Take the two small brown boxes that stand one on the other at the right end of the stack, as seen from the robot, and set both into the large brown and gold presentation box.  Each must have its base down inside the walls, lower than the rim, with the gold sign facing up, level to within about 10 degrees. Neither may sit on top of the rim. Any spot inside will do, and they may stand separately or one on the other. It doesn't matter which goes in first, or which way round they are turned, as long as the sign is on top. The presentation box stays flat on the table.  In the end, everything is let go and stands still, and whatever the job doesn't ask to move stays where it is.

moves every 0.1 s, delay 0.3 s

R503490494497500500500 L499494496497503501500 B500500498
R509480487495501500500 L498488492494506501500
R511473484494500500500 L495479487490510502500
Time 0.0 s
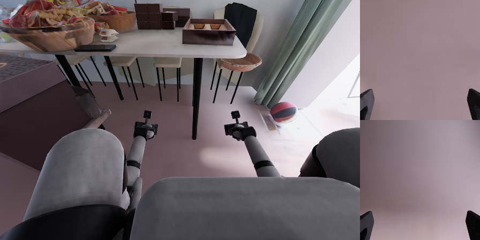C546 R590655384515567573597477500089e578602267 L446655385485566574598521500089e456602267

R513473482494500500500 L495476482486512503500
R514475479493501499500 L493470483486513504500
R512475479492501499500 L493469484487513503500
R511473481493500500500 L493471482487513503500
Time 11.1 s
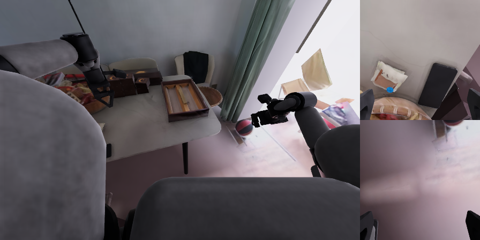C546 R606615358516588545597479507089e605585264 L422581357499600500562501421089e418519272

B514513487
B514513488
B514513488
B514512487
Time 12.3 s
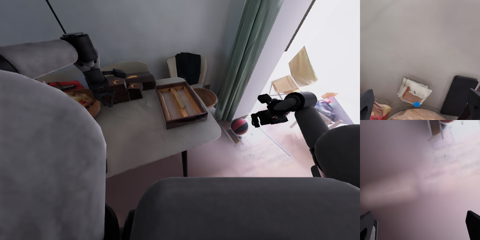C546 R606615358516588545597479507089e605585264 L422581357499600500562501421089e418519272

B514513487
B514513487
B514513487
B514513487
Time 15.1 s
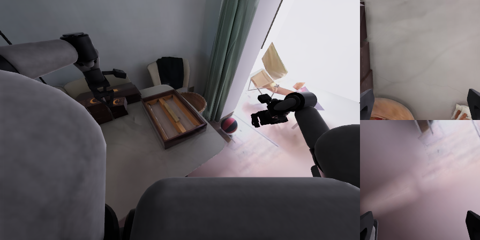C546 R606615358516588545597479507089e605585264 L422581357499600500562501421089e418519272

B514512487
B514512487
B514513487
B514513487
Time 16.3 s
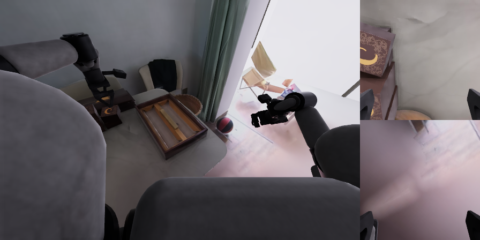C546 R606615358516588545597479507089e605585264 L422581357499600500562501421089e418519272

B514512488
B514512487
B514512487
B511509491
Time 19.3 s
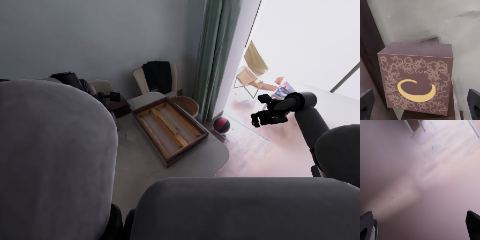C546 R606615358516588545597479507089e605585264 L406604360495598518534519408089e413526266

L498498501
L498498501
L499498501
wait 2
L498501501501500501500
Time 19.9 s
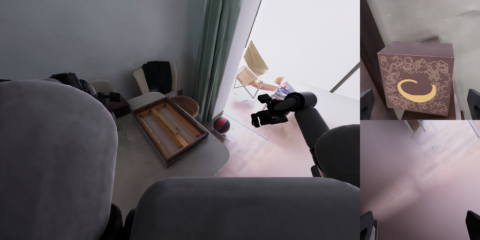C546 R606615358516588545597479507089e605585264 L406604360494598518534519408089e413526266

L496504500
L496507498501499501500
L496506498
L498506498
L499507498
L498509498
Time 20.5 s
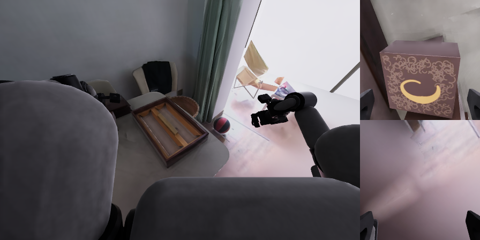C546 R606615358516588545597479507089e605585264 L405606361493598520533522408089e413527266

L500509499
L501508499
L500506501
L498505504
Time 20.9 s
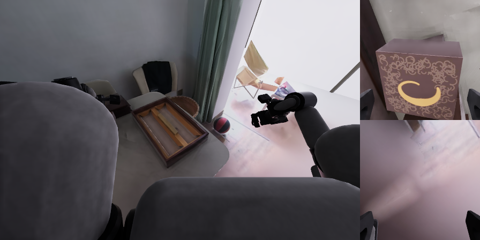C546 R606615358516588545597479507089e605585264 L404608360492598520534522409089e413528266

L499504505
L500503505498500499500
L500503504496500498500
L501503502496500499500
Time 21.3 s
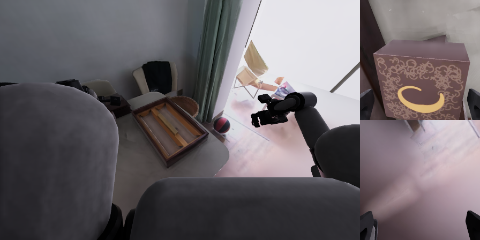C546 R606615358516588545597479507089e605585264 L403610362492597521534522409089e413530267

L502504502495500498500
L502505502493500497500
L501505501493500497500
L504506499494500497500
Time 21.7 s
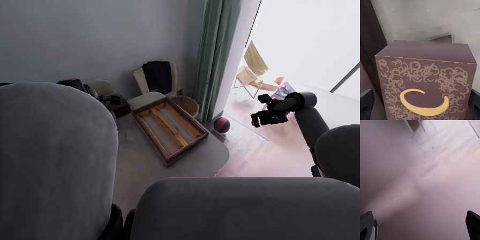C546 R606615358516588545597479507089e605585264 L402611363493598517534518408089e414532270

L504506499494500497500
L502503499496500498500
L503502499497500499500
L503504498496501498500
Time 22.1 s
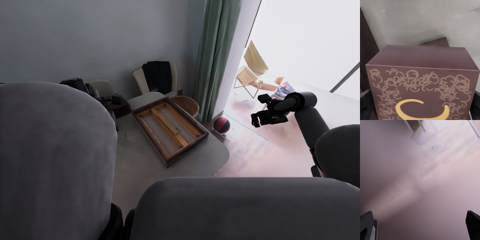C546 R606615358516588545597479507089e605585264 L402614363496600508535509407089e416536274

L503506497495501498500
L502505497496500499500
L503502498498500499460
L502500499499500499460
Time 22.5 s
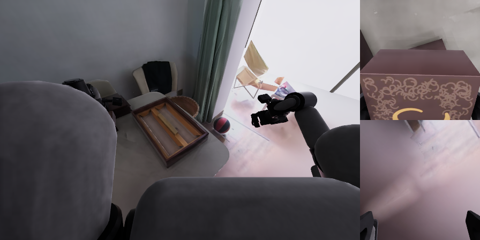C546 R606615358516588545597479507089e605585264 L403616363498600504535504406089e417537276

L501500499499500499460
L501500499499500499460
L502500498499500499460
L502500499
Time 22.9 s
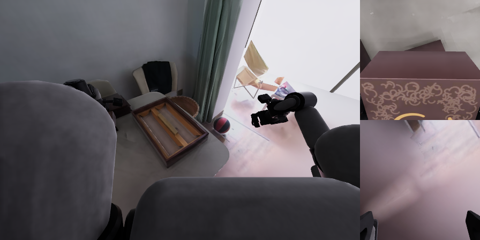C546 R606615358516588545597479507089e605585264 L403617363498600502535503406085e417538276

L501499499
hold
hold
hold
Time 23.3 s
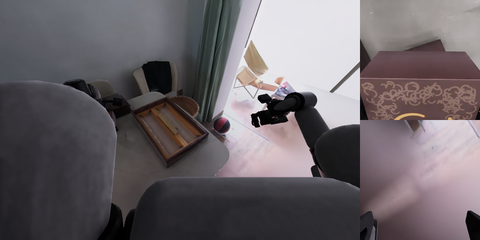C546 R606615358516588545597479507089e605585264 L403617363499600502535502406085e417538277

L501492500
L502485500
L504471502
L504459503
L501470504
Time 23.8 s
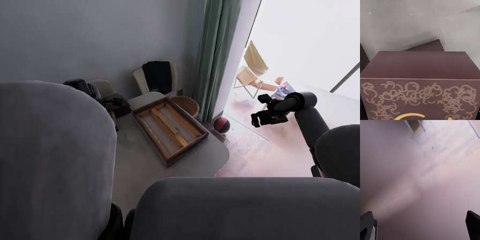C546 R606615358516588545597479507089e605585264 L403616363499600501535501406085e417537276

L498488502
L499501498
L500501498
L500501498
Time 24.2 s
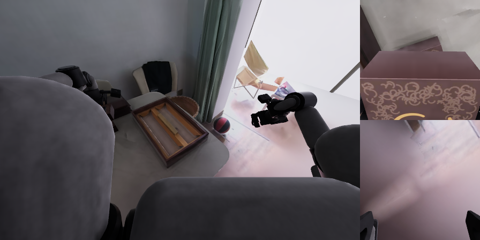C546 R606615358516588545597479507089e605585264 L405604364499600502534502406085e417532275

hold
hold
hold
L511498503500497500490
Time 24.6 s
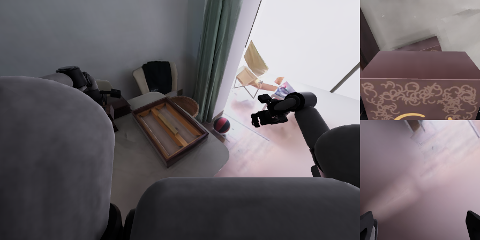C546 R606615358516588545597479507089e605585264 L405605364499600501535502406085e417533275

L524498506500495500490
L536497511500496500490
L541495513501496499490
L534495511501497500490
L532495511501497500490
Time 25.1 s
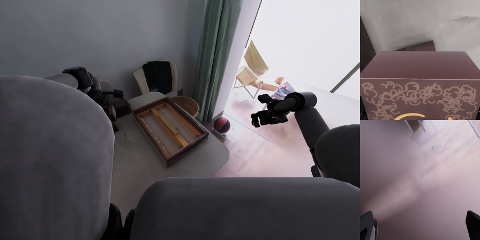C546 R606615358516588545597479507089e605585264 L409606364498600500541501409085e418533276

L534495511501495500490
L533495511501497500490
L534495511501497500490
L535495511501495501490
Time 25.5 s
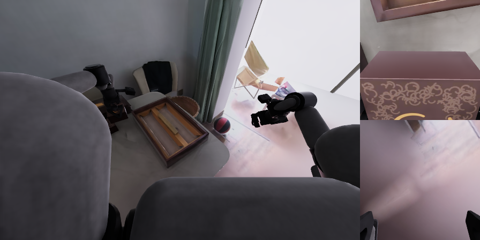C546 R606615358516588545597479507089e605585264 L423605367499600500548500412085e421534281

L533495511501497500490
L535495512501497500490
L532496511501495501490
L531497510500495500490
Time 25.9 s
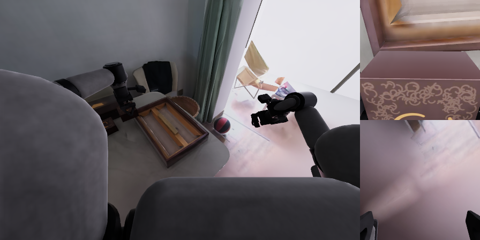C546 R606615358516588545597479507089e605585264 L436605370499600500554500416085e425536287

L519497507
L514499506
L512501506
L513503506
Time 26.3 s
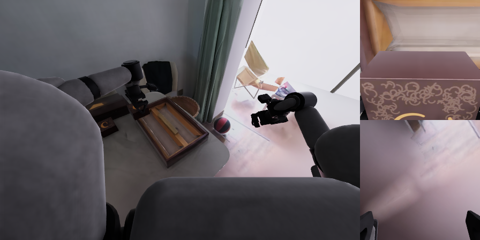C546 R606615358516588545597479507089e605585264 L448605373500600499559499420085e431538293

L512502505
L508502504e506497504
L506501504e506496504
L507499505
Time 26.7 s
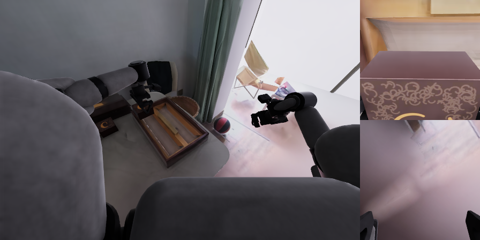C546 R606615358516588545597479507089e605585264 L453606374501600499560499420085e434539295

L508498506
L508499505
L505499505
L502499504
